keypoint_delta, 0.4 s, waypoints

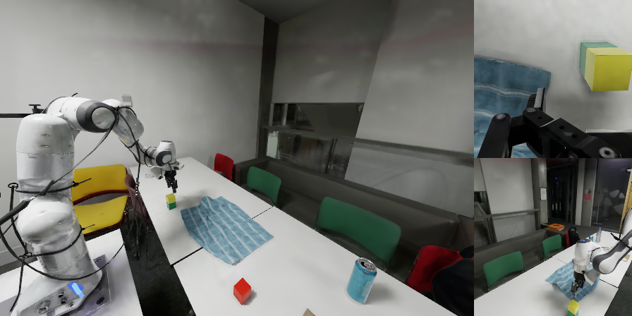R -427 549 940, -3 100 4, -68 -5 74, 88. Camera 708, 1 31 95, 100 -3 0

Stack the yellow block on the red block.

R479503521505494490507504492
